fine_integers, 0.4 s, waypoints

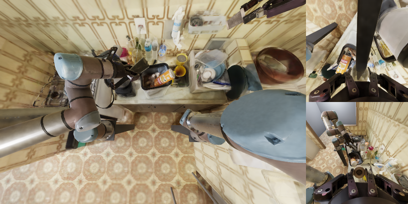R 406 -316 634, 4 63 -77, 100 -6 1, 41. L 354 86 394, 46 -53 -72, 76 65 0, 54. Camera 52 -18 833, 25 1 -97, 1 -100 -1
40648,-31567,63364,-18823,-17845,-6780,4130,35360,8577,39387,10035,21882,-4084,5445

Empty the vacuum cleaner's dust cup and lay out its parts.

44726,-33237,53127,-17199,-20724,-5908,52,35360,8577,39387,10027,21879,-4087,1480
